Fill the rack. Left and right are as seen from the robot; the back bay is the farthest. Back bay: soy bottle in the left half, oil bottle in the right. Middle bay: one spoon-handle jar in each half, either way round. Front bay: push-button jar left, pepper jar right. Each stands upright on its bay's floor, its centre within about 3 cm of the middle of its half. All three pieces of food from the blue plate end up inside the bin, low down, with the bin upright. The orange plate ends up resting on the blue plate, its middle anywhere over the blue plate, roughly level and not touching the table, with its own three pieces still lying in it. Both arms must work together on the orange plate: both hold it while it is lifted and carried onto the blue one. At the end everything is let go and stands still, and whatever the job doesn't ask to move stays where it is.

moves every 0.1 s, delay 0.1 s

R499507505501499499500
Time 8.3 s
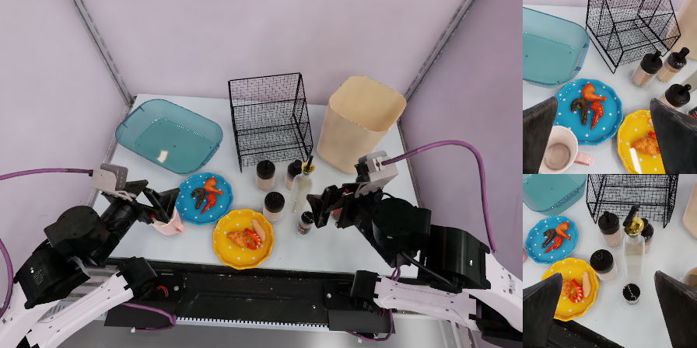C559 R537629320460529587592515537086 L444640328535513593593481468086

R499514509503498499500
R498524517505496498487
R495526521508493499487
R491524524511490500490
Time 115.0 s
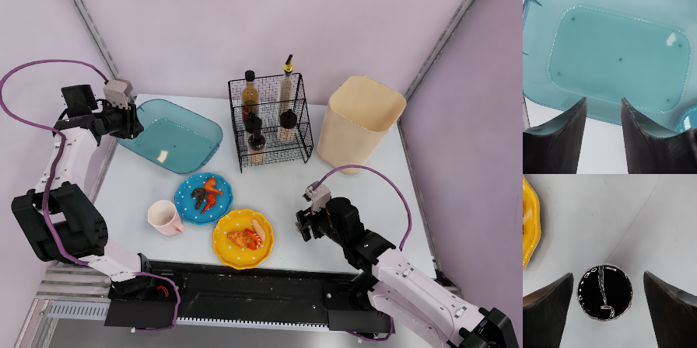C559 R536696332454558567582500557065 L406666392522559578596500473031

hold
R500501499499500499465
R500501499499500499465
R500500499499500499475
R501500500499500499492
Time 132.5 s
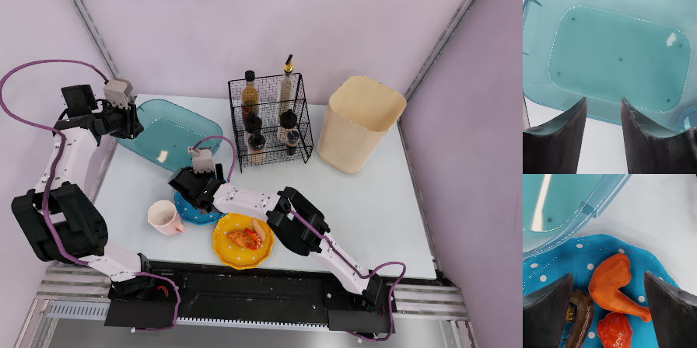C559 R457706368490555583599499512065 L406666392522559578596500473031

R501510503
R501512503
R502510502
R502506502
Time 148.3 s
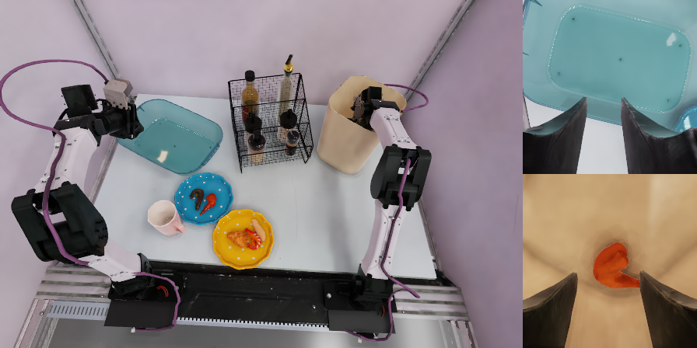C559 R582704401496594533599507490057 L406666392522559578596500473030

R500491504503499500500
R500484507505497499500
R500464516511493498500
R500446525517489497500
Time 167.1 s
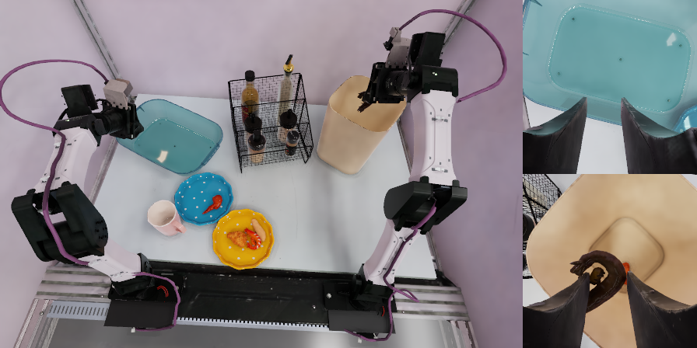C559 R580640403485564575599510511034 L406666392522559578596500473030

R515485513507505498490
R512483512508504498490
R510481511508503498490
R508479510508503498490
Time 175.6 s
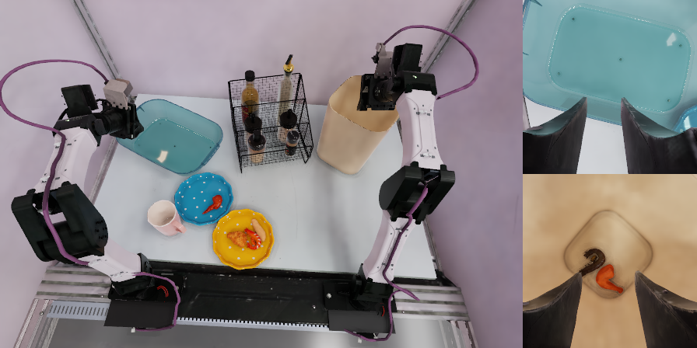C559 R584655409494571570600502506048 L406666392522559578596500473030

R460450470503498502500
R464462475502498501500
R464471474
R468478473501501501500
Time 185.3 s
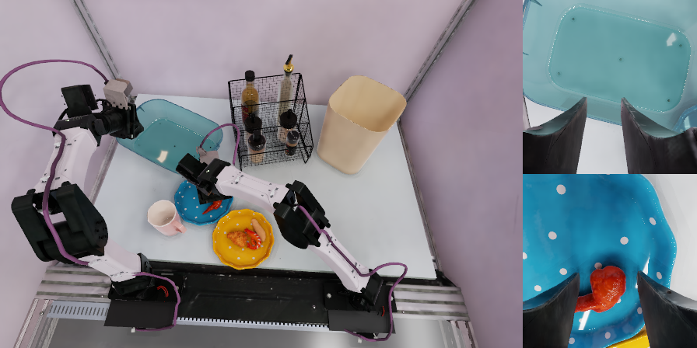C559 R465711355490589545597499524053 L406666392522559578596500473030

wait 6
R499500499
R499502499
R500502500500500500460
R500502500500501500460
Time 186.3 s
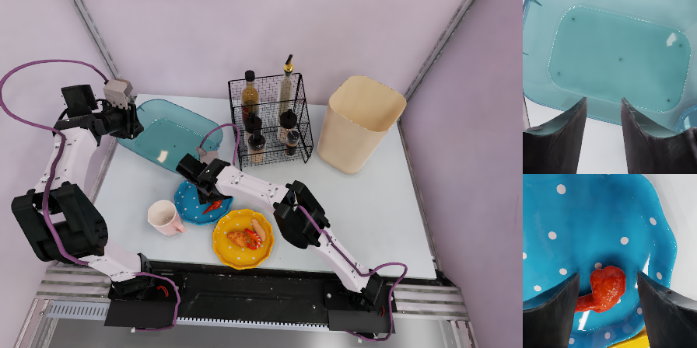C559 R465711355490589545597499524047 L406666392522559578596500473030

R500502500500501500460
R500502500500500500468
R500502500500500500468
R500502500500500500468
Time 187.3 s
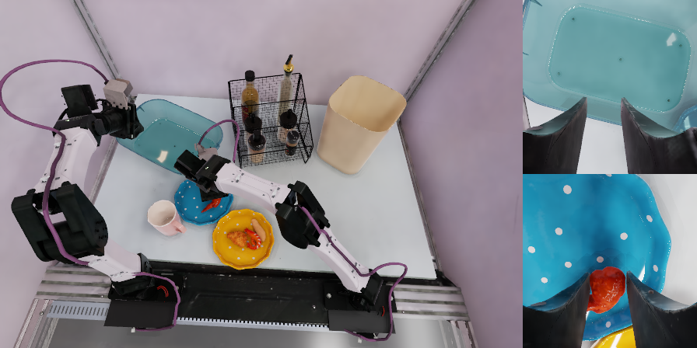C559 R464706355489589545597499524032 L406666392522559578596500473030

R548465509495501497490
R553462511496501498490
R550455511497500501490
R546453509498498502490
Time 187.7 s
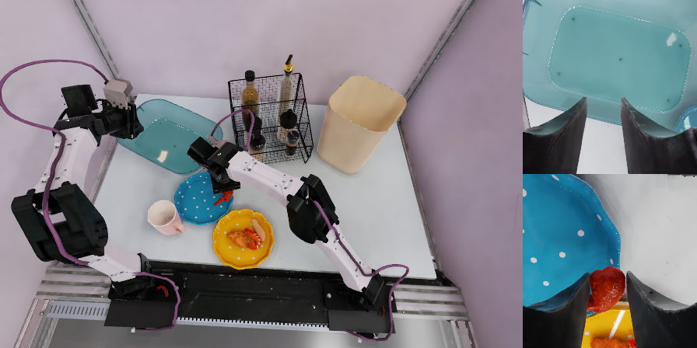C559 R477702359494592539598497522032 L406666392522559578596500473030

R533459505499497503490
R533463505500497502490
R536466504
R542464506499498501490
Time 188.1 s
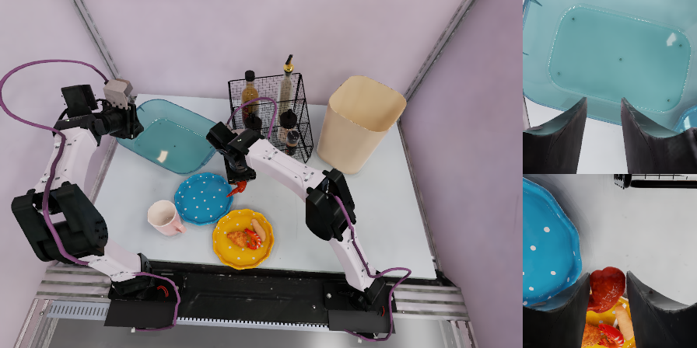C559 R487695362493593537598498522032 L406666392522559578596500473030

R535464506
R535460509
R536462506
R542462505
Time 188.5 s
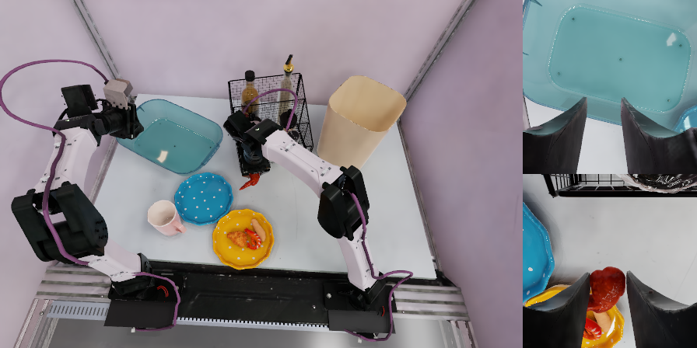C559 R497689366493593537598499521032 L406666392522559578596500473030

R535466502501498501490
R537464505502499501490
R537463504503499501490
R540461505503499501490
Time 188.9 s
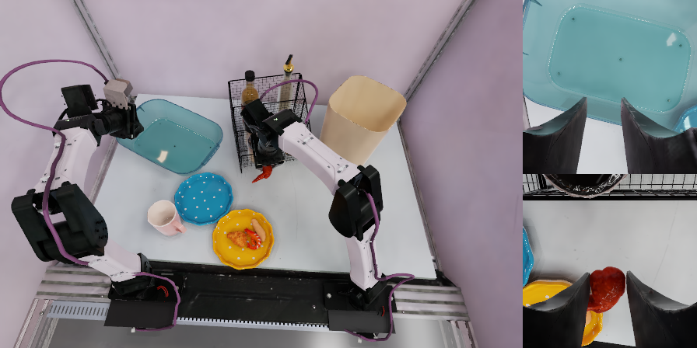C559 R507683369493593537598499520032 L406666392522559578596500473030

R534465503503499501490
R542458507505499502490
R548451510507499502490
R556443515509499503490
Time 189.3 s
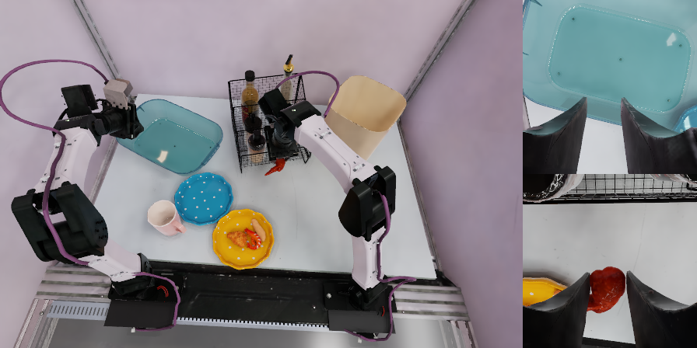C559 R518677373494592538598499519032 L406666392522559578596500473030

R562435519512500504490
R542444512511499504490
R537441512513498504490
R537440512515498504490
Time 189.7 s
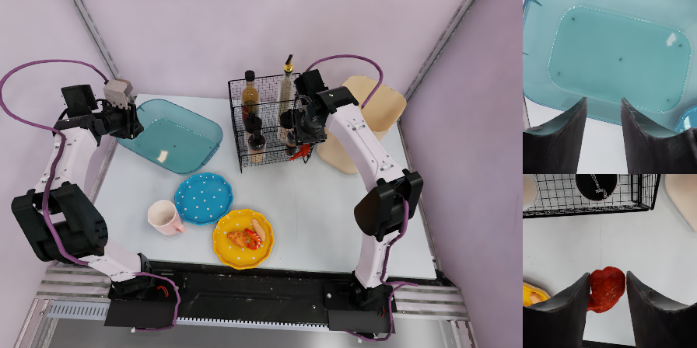C559 R536667380494589545599499515032 L406666392522559578596500473030

R542432517518499505490
R551425522521501506490
R538436514518500505490
R532435512520499504490
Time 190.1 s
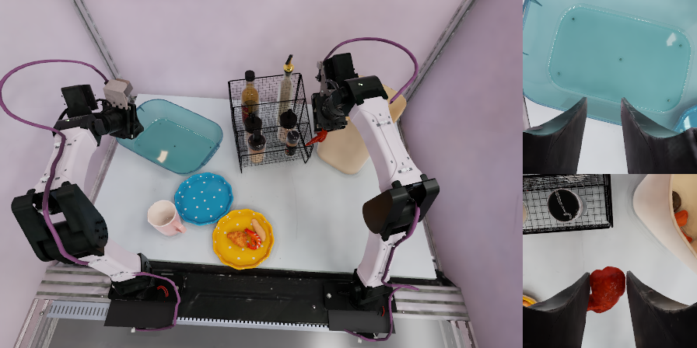C559 R548655387493583555599501512032 L406666392522559578596500473030

R531434513521499504490
R536426521526500506490
R531435517523500505490
R535437519523501505490
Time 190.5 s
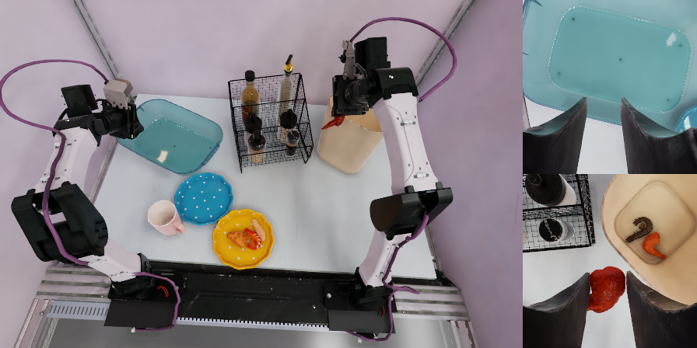C559 R559642392492574567599502510032 L406666392522559578596500473030

R534437521524500505490
R539429528527500506490
R544446531524501505490
R544468531517501504490
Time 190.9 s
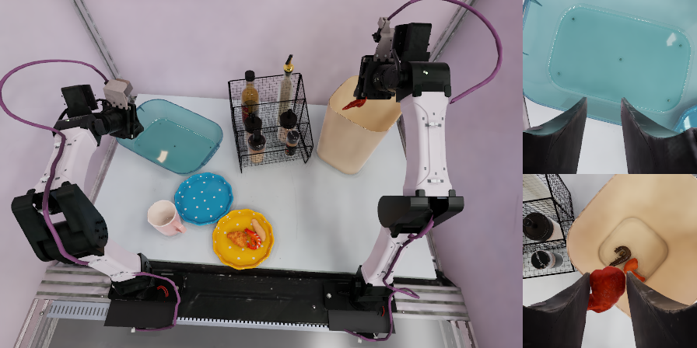C559 R572628398492559580600505506032 L406666392522559578596500473030

R530487523510499503490
R516500517505497502490
R506503510503496501490
R503503505502496500490
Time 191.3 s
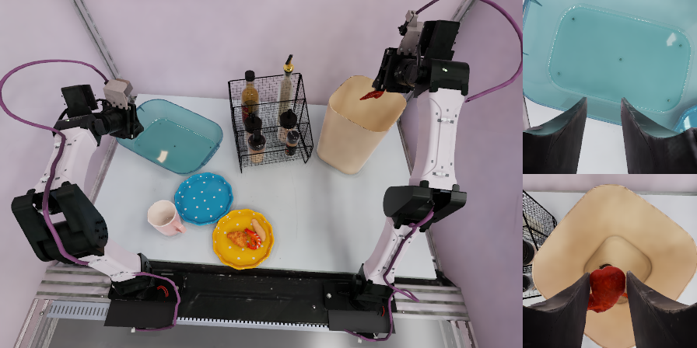C559 R584629405494556583600508502032 L406666392522559578596500473030

R503505503501496500490
R505503503501497500490
R505500503
R503499503502498499490
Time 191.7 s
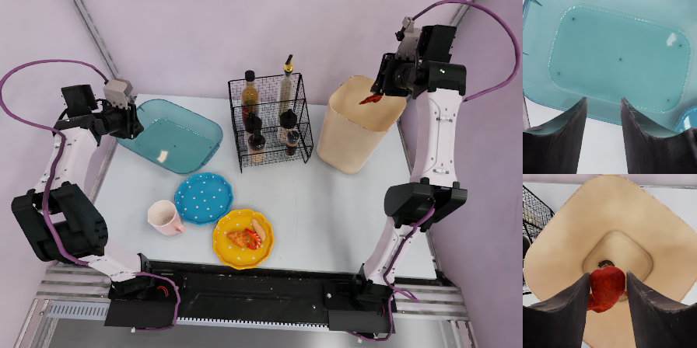C559 R585634405492559580600509504032 L406666392522559578596500473030

R501501502
R501500502502498499490
R501501501501498499490
R501495500503499499490
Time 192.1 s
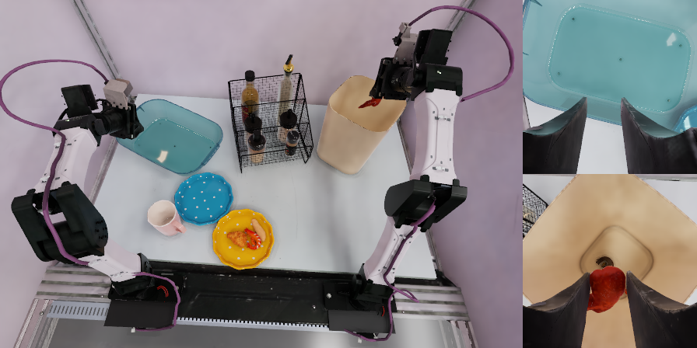C559 R585638405491562578600509504032 L406666392522559578596500473030

R501493500503499499490
R501493500503499500490
R501488500504499499490
R501487500504499499490
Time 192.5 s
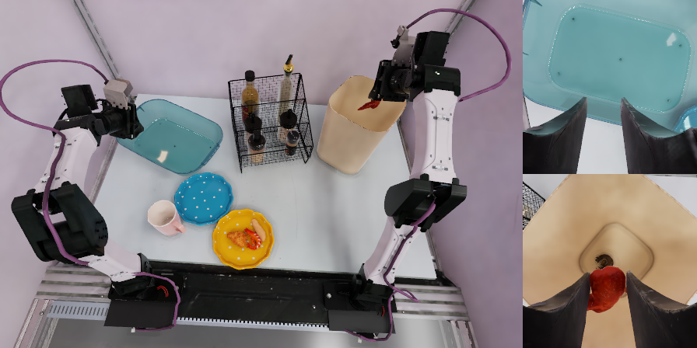C559 R585640405491563577600509504032 L406666392522559578596500473030

R501487500505499499490
R501487500504499500490
R501487500504499500490
R500488500504499500490
R500488500504499500490
R499488500504499500490
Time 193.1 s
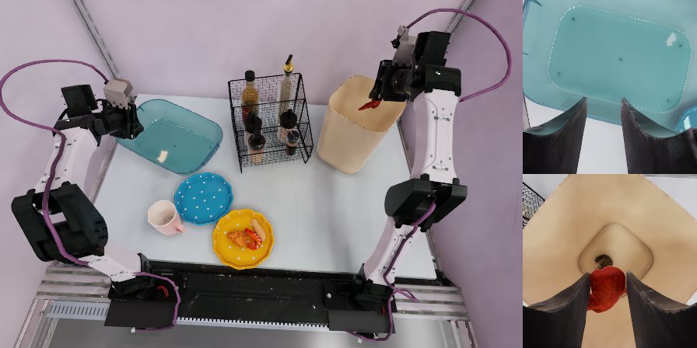C559 R585640406491563577600508505032 L406666392522559578596500473030

R499489500504500500490
R500490499503500500490
R500491498
R500492497
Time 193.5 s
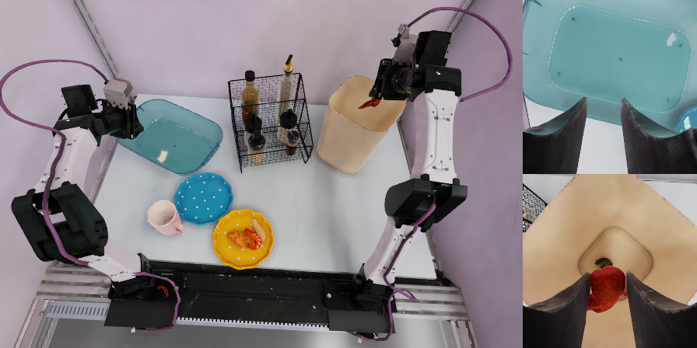C559 R585639406490561579599508506032 L406666392522559578596500473030

R500494498
R500496498
hold
R500502499
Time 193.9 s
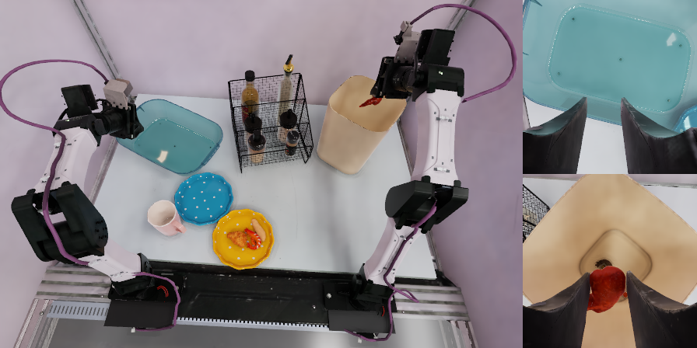C559 R585636406490559580599508506032 L406666392522559578596500473030

R500504500
R500504500
R500504500
R500504500
R500504500
R500504500
R500504500
R500503500
R499510503498500499490
R499517506497499498490
R498531511494498496490
R497544516492497494490
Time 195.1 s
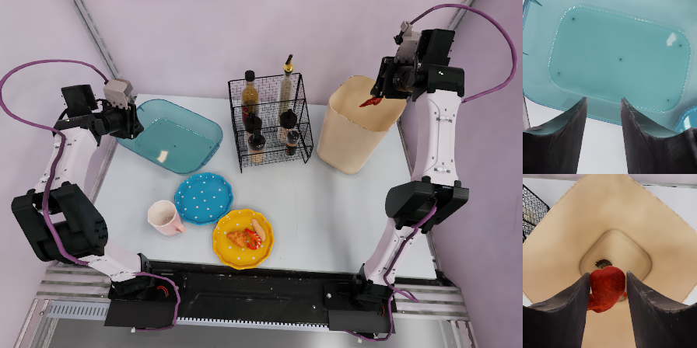C559 R585637406490560580599508506032 L406666392522559578596500473030

R497549519491498493490
R497560520489498494490
R495567519487498494490
R494566516487498494490
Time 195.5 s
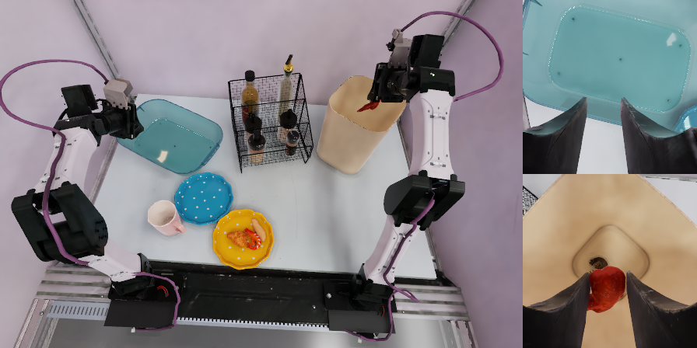C559 R586646408491565576600505507032 L406666392522559578596500473030

R495564513487499495490
R495564510486499495490
R495563507486500496490
R495565503485501497490
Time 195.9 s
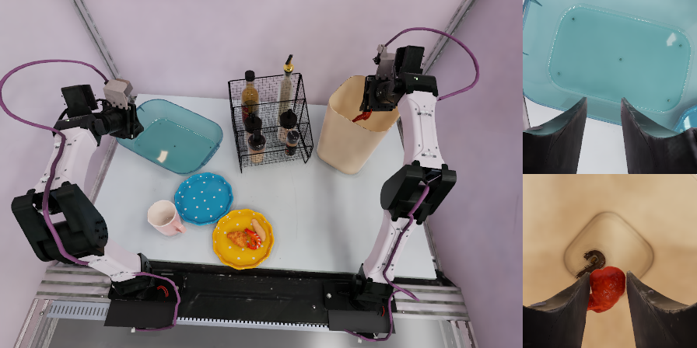C559 R585660411492572569600504508032 L406666392522559578596500473030

R494568498483502498490
R494566496483503498490
R494566492483504499490
R494567488482506501490
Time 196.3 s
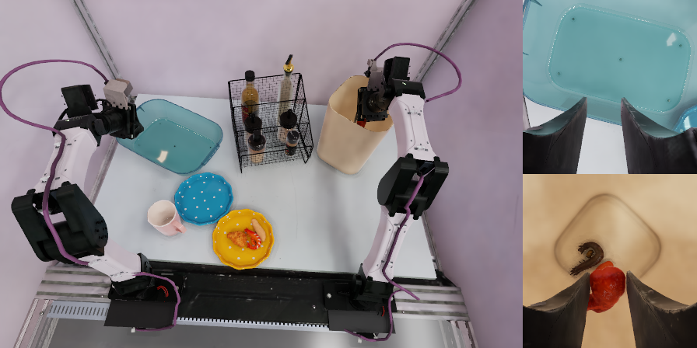C559 R585673410494580560600504506032 L406666392522559578596500473030

R494565485482507501490
R495559486483508501490
R495553486484508501490
R494547486486507501490
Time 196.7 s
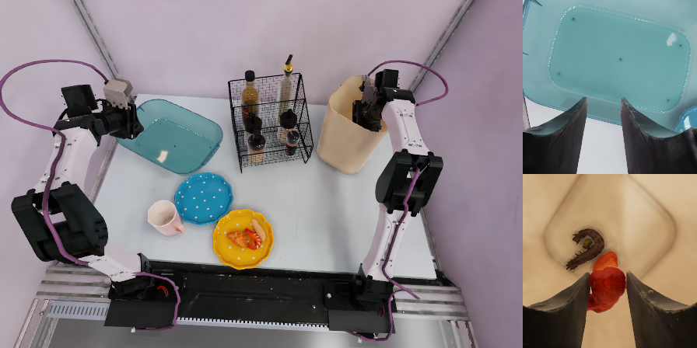C559 R585686407494587549600506500032 L406666392522559578596500473030

R494542486487506501490
R494539486488505500490
R495534489489504500490
R495533489490503499490
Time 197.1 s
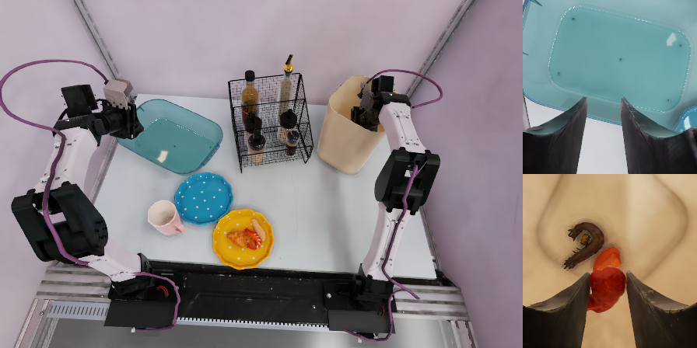C559 R585692405495590544600508495032 L406666392522559578596500473030

R495533489490503499490
R495533488489503499490
R495533488489503499490
R495532488490503499490
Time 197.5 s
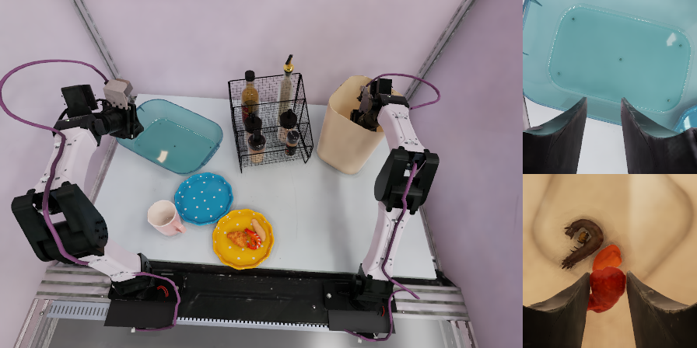C559 R585695404495591541599509492032 L406666392522559578596500473030

R495529488490503499490
R495526489491502499490
R495523491492501499490
R495523491492501499490
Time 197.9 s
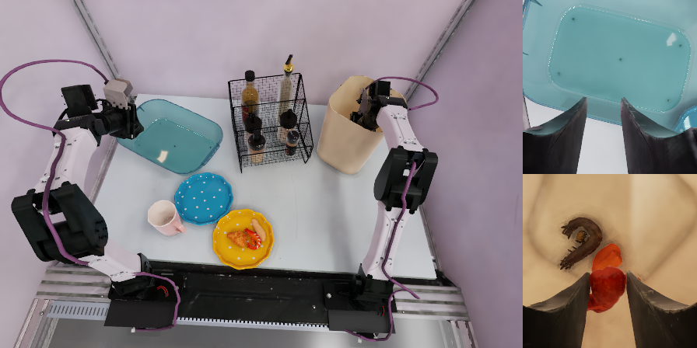C559 R584697403496592540599509491032 L406666392522559578596500473030

R495523491492501499490
R495523491492501499490
R495521492493500499490
R496514492494500499490
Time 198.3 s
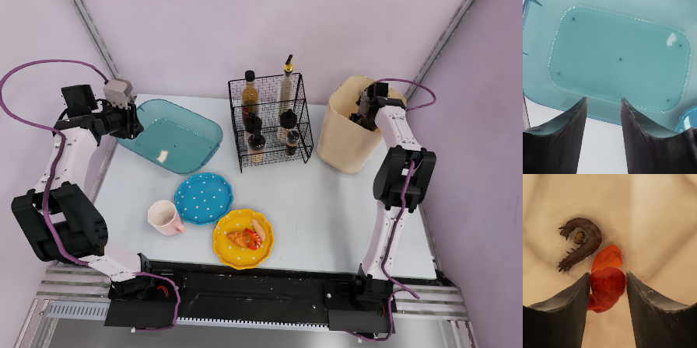C559 R584700403496593537599508490032 L406666392522559578596500473030

R498506493497500499490
R499500495
R499499496
R498497498
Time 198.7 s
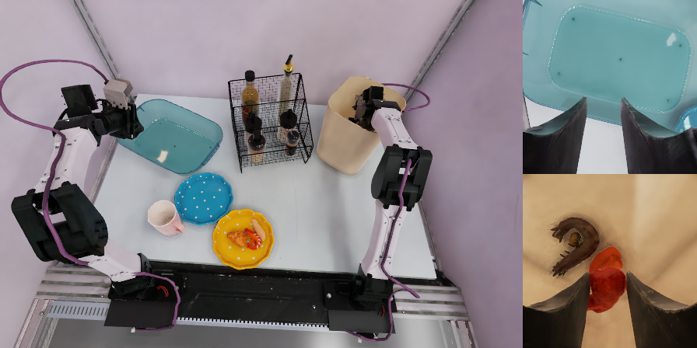C559 R584703401498594534599507489032 L406666392522559578596500473030

R498497498
R498497498
R498497498
R498497498
R498497498
R499496498
R499496498
R499496498
R499496498500500501516
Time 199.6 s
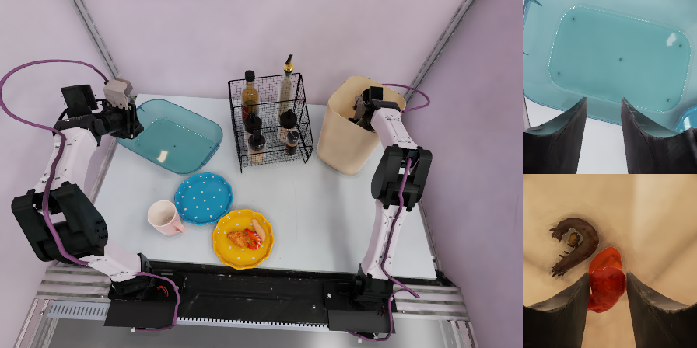C559 R584704401498594534599506489032 L406666392522559578596500473030

R499496499500500501516
R499497499500500501515
R500496504
R502495509504500500500
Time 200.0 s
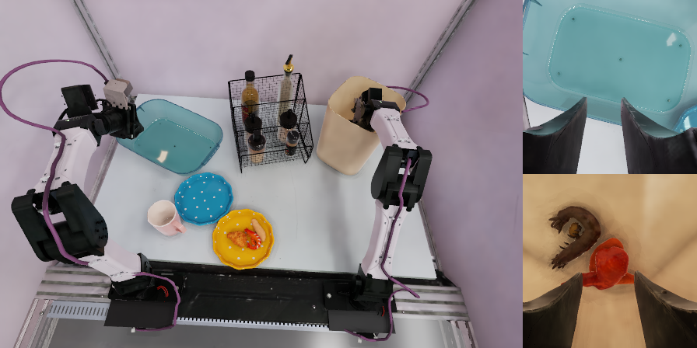C559 R583704398497595530599507489047 L406666392522559578596500473030

R503495509504500499500
R503495509504500499500
R503495509504500499500
R503495509504500499500
R503495508503500499500
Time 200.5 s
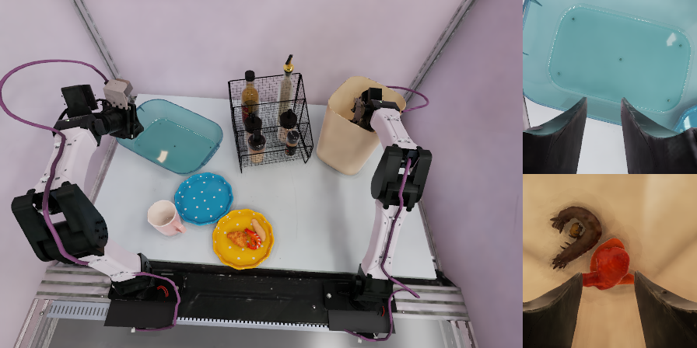C559 R583704399496595530599507489047 L406666392522559578596500473030

R503495506
R502496505
R502498503
hold
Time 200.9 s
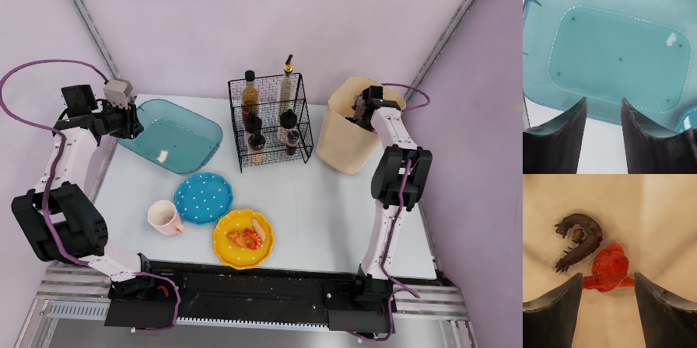C559 R583702401497594533599507489047 L406666392522559578596500473030

hold
R501503499
R501503498
R501503498
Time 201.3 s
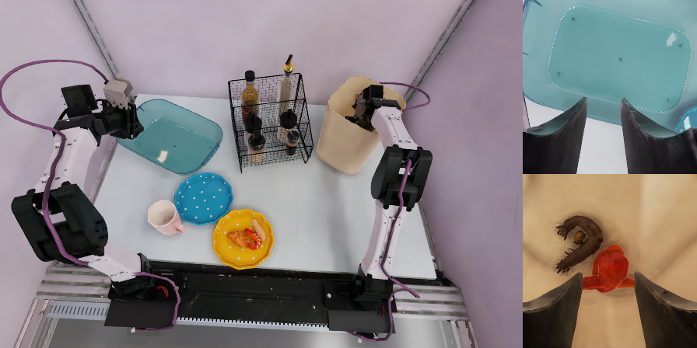C559 R583702401497594534599507490047 L406666392522559578596500473030

R501503498
R501503498
R501503498
R500503498
R500496502502499500500
R500489506504497499500
R500475512508494498500
R500461518513492498500
R501453521515491498500
R500446519517491498500
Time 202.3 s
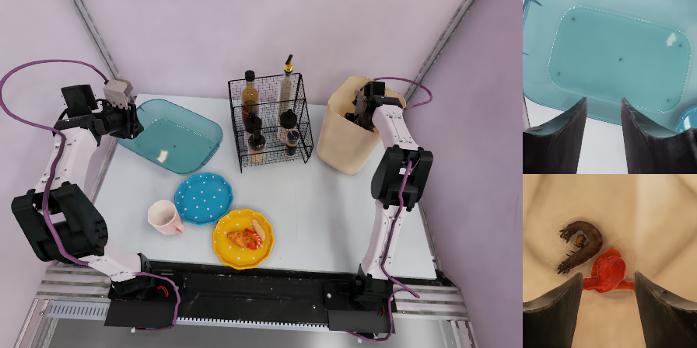C559 R583698404497592538600506495047 L406666392522559578596500473030

R500441519518492498500
R499439517518492498500
R499450514515494499500
R498451511514494499500
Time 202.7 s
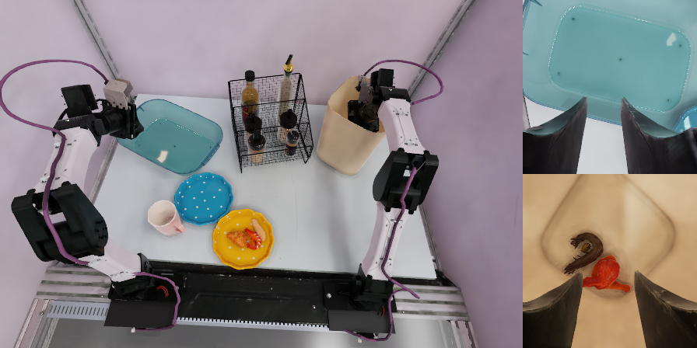C559 R584684409497586551600503502047 L406666392522559578596500473030

R498452507514495500500
R498446507515495500500
R499451505514496501500
R500446504515497502500
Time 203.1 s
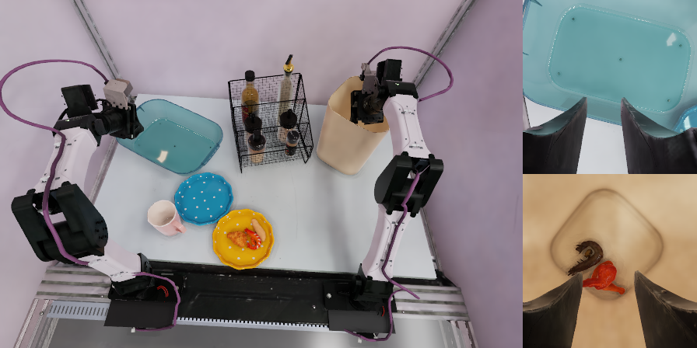C559 R584674411495581559600501507047 L406666392522559578596500473030

R501446500514499502500
R502442500515499503500
R502451500513499503500
R500451493511498503500
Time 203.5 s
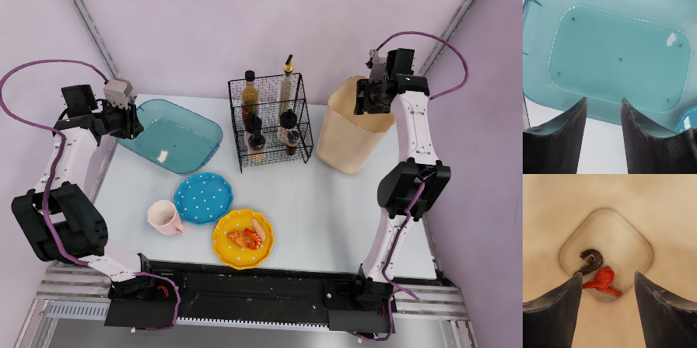C559 R584661411494574568600500508047 L406666392522559578596500473030

R499452486509498502500
R498453483508497501500
R495458472504492496500
R493465462501487491500
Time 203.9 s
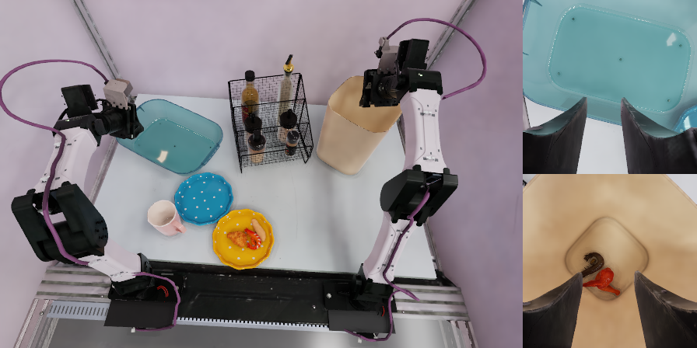C559 R584649409493568573600500510047 L406666392522559578596500473030

R494477467499488491500
R490485464497486489495
R488491461495484487495
R487497468495486489500
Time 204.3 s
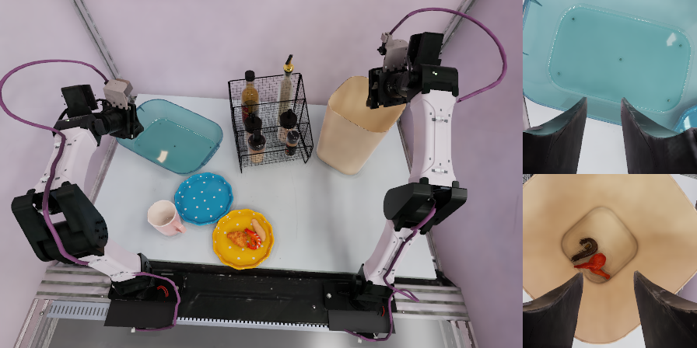C559 R584640399492569572598491520045 L406666392522559578596500473030

R483500464494485488500
R482502461495484487500
R485506466495486488500
R482505463496485487494
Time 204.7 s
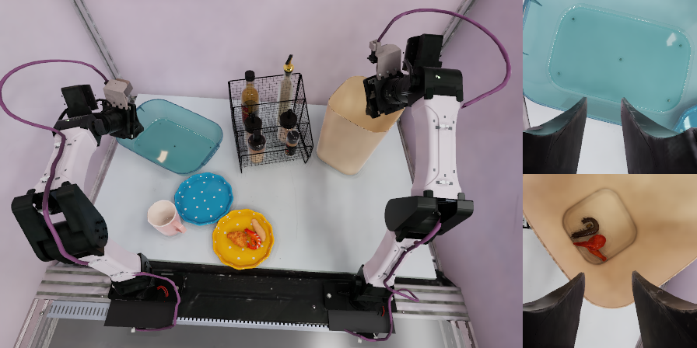C559 R579638389489573568592482534043 L406666392522559578596500473030

R481504464497485487494
R482507466497486488500
R480509465497486488500
R480511465498486487500
